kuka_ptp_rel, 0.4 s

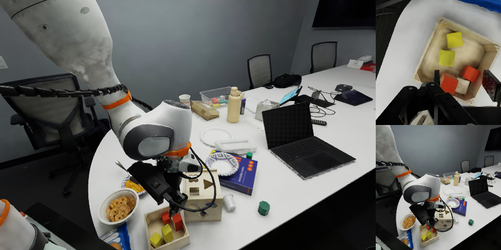R joints -13 8 -20 -155 -1 150 -14, 274 -196 149, -23 9 -97, 36 93 0, 57. Camera 23 -415 646, 77 38 -51, 42 -91 -5

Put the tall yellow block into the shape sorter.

PTP_REL {A1 -0.99, A2 3.53, A3 0.97, A4 -1.06, A5 4.77, A6 4.93, A7 -1.37}
GRIP(52.2)
